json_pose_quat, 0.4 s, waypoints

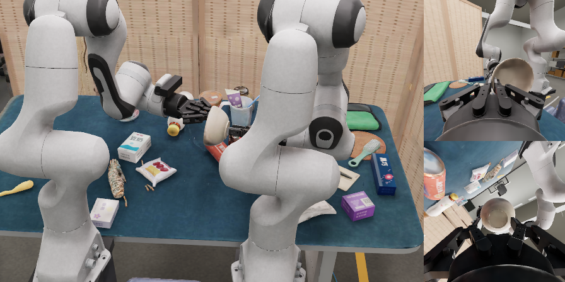R 344 -130 203, 13 99 0, -86 11 50, 70. L 403 -70 206, -32 -95 0, -95 32 2, 6. Camera -871 -207 1088, 79 9 -61, 11 -99 0
{"right": {"position": [0.344, -0.130, 0.203], "rotation": [0.394, -0.314, 0.633, 0.587], "gripper": 0.070}, "left": {"position": [0.403, -0.070, 0.206], "rotation": [0.577, 0.416, -0.573, 0.406], "gripper": 0.006}}

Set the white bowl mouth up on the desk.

{"right": {"position": [0.339, -0.152, 0.201], "rotation": [0.388, -0.314, 0.635, 0.590]}, "left": {"position": [0.397, -0.064, 0.206], "rotation": [0.558, 0.423, -0.598, 0.390], "gripper": 0.000}}
